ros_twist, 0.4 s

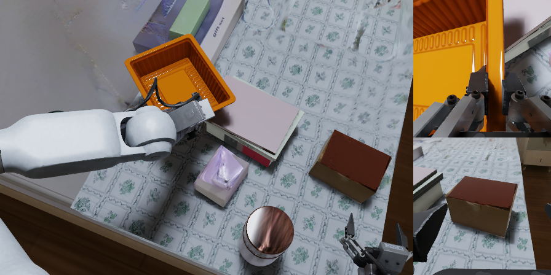R 423 -217 208, 95 14 -26, 15 -99 0, 98. L 537 253 179, 64 -7 -77, -58 -70 -42, 12. Camera 101 55 1010, 42 17 -89, 37 -93 0

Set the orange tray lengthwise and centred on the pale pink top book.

right_twist: {linear: {x: 0.000, y: 0.000, z: 0.000}, angular: {x: 0.00, y: 0.00, z: 0.00}}
right_gripper: {position: 0.098}
left_twist: {linear: {x: 0.037, y: -0.109, z: -0.002}, angular: {x: 0.00, y: 0.00, z: 0.24}}
left_gripper: {position: 0.000}
